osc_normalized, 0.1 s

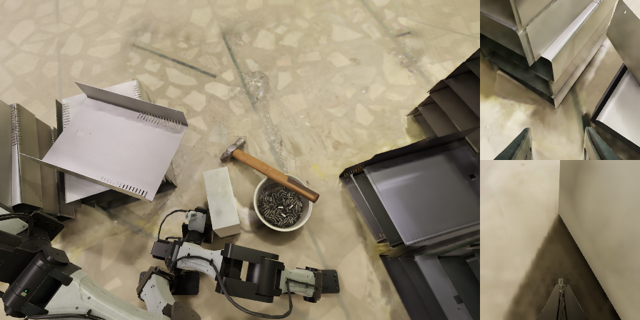R 216 119 26, 79 -19 -58, -20 -98 5, 2. L 148 473 343, 46 70 -55, 83 -56 -2, 37. Camera 67 -17 881, 40 1 -92, -1 -100 -1

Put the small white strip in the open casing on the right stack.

[0.003, -0.001, -0.004, 0.000, 0.000, 0.000, 1.00, 0.000, 0.000, 0.000, 0.000, 0.000, 0.000, 0.23]
